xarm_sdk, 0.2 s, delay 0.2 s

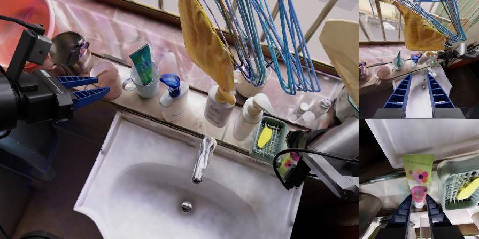R 498 -202 15, 27 -4 -96, 16 99 1, 32. L 332 276 338, 67 -51 -54, -33 -86 39, 39. Camera 165 34 859, 31 13 -94, 39 -92 0
right.set_servo_cartesian([498.4, -202.2, 15.0, 179.5, 15.8, 170.5])
right.set_gripper_position(269)
left.set_servo_cartesian([332.5, 275.8, 338.1, 144.0, -48.2, 7.1])
left.set_gripper_position(322)

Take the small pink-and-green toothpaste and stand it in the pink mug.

right.set_servo_cartesian([490.9, -202.4, 39.2, 179.6, 15.8, 170.4])
right.set_gripper_position(0)
left.set_servo_cartesian([332.7, 276.0, 337.9, 144.0, -48.2, 7.1])
left.set_gripper_position(331)
